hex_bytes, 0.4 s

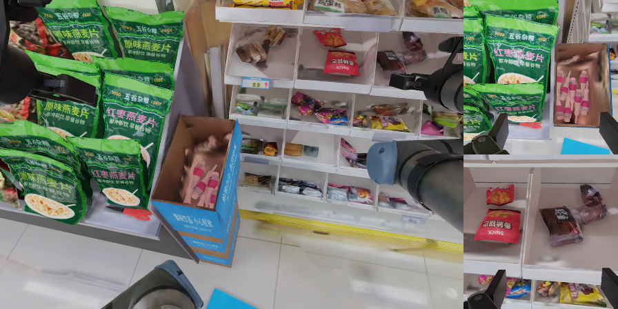R 412 486 511, 5 56 83, 100 3 -8, 88. L -299 326 332, 3 87 49, 99 5 -15, 87. Camera 609, -5 84 53, 100 6 0

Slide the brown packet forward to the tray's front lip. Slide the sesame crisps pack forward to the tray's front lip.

6FC8E09077E39037C900080080080080080080000E
